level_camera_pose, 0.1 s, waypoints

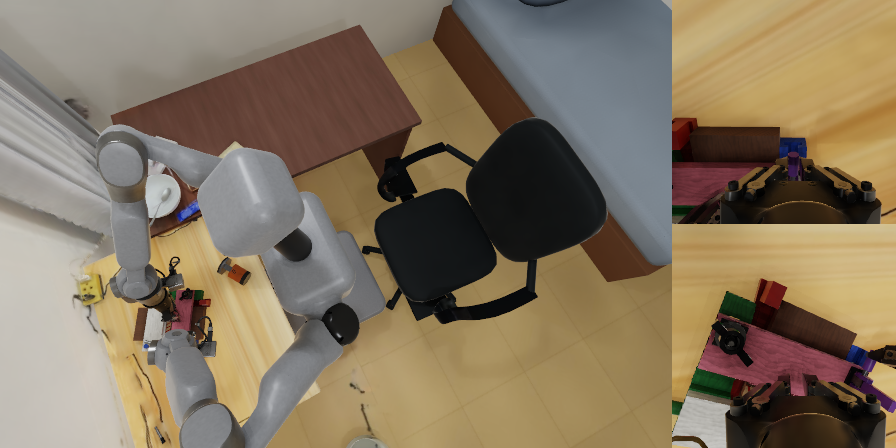R -536 1155 32, -2 95 -32, 43 -28 -86, 13. L -478 1152 -52, -27 96 0, 2 1 -100, 11. Camera 1188, 0 95 31, 100 0 0
R366789258498595468543472414013 L380788237473596500502501400011

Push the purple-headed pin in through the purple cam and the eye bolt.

R367789259498595469543473414013 L378788237474597500502500400000
